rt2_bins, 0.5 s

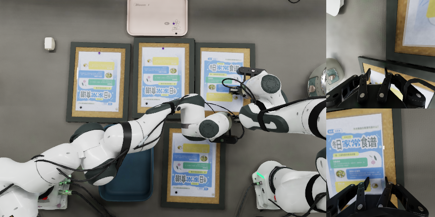R 400 -375 22, 6 3 -100, -10 -99 -4, 55. L 279 -333 40, 17 -48 -86, 5 88 -47, 50. Camera 209 -1 1267, 9 0 -100, 0 -100 0

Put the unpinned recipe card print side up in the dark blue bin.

0 132 130 128 128 128 128 98 128 128 127 128 128 128 110
